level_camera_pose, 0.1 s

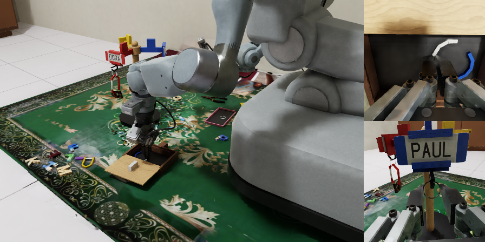R -44 440 1300, -100 8 4, 4 0 100, 23. L -124 681 992, 0 100 0, -88 -1 48, 3. Camera 696, 0 48 88, 100 1 0
R489610575400508504504500600023 L469670498500600500412499548003

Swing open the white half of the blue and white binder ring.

R489611575400508504504500600037 L469670498500600500412499548000
